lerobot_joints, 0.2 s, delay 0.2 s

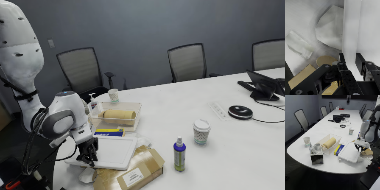R joints 11 32 -12 -151 -2 182 73, 384 -23 83, -3 -7 -100, 95 32 -5, 25. Camera 130 -528 648, 72 52 -46, 53 -84 -11
{"j1.pos": 11.2, "j2.pos": 32.4, "j3.pos": -11.7, "j4.pos": -150.8, "j5.pos": -2.2, "j6.pos": 181.7, "j7.pos": 73.4, "grip.pos": 29}

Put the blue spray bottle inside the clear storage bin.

{"j1.pos": 10.2, "j2.pos": 32.5, "j3.pos": -11.1, "j4.pos": -150.5, "j5.pos": -1.3, "j6.pos": 182.2, "j7.pos": 71.2, "grip.pos": 57}
